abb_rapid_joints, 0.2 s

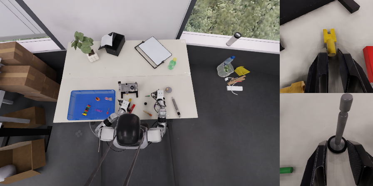R joints -16 -19 -10 -21 23 60 1, 351 -203 37, 84 5 -54, 5 -100 -1, 25. L joints -10 32 -33 -34 -45 47 31, 254 46 9, 70 -34 -63, -43 -90 0, 14. Camera 19 -43 1053, 30 0 -95, 3 -100 1
T_ROB_R: MoveAbsJ [-15.5,-19.5,-9.6,-20.5,22.8,59.6,0.8], vmax, fine, tool0;
T_ROB_R: g_MoveTo 25.2;
T_ROB_L: MoveAbsJ [-10.4,31.7,-33.1,-34.0,-44.5,47.2,31.3], vmax, fine, tool0;
T_ROB_L: g_MoveTo 13.6;

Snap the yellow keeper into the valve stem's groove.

T_ROB_R: g_MoveTo 12.3;
T_ROB_L: MoveAbsJ [-11.1,31.5,-33.1,-33.8,-44.5,47.7,31.5], vmax, fine, tool0;
T_ROB_L: g_MoveTo 0.0;
